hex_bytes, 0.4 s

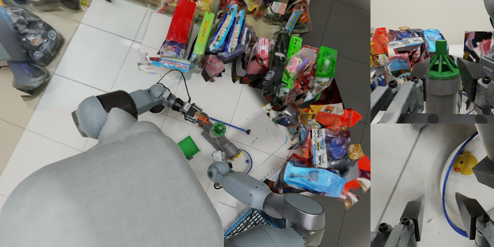R 236 1151 -56, 30 95 6, 94 -31 17, 38. L 112 904 157, 85 -12 -51, -51 0 -86, 33. Camera 1191, 0 99 16, 100 0 0

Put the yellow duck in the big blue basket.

80280C877800800800A3E800800800800800800AB3
